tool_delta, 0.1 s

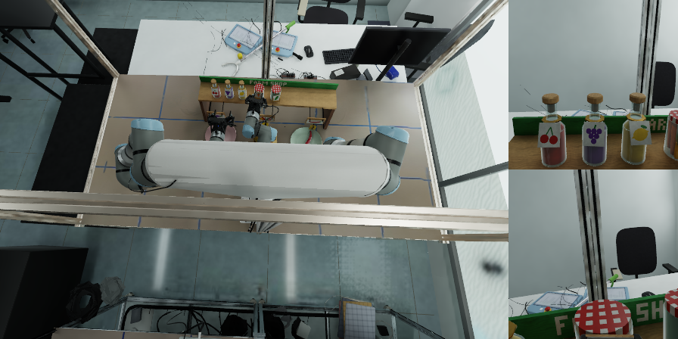R 17 1225 861, 19 21 96, 97 9 -22, 43. L -193 1182 716, 10 21 97, 99 0 -10, 87. Camera 1540, -1 96 29, 100 1 0

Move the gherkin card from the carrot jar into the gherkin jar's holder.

R500498499500500500487 L500500500500500500501
